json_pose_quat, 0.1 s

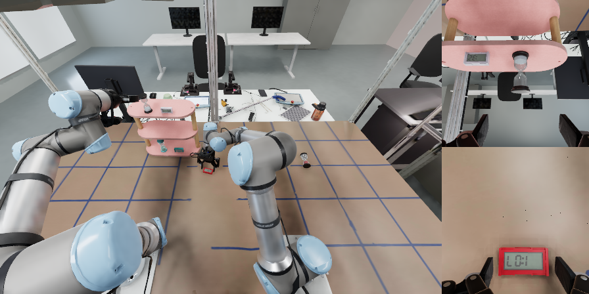R 512 38 18, -30 9 -95, 28 96 0, 79. L 559 374 517, 88 -5 -47, 6 100 0, 88. Camera -123 -47 917, 68 0 -73, 0 -100 0
{"right": {"position": [0.512, 0.038, 0.018], "rotation": [0.155, -0.138, -0.978, -0.022], "gripper": 0.079}, "left": {"position": [0.559, 0.374, 0.517], "rotation": [0.515, 0.025, 0.857, -0.016], "gripper": 0.088}}

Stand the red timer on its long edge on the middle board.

{"right": {"position": [0.511, 0.038, 0.015], "rotation": [0.155, -0.142, -0.977, -0.023], "gripper": 0.039}, "left": {"position": [0.559, 0.374, 0.518], "rotation": [0.514, 0.024, 0.857, -0.017]}}
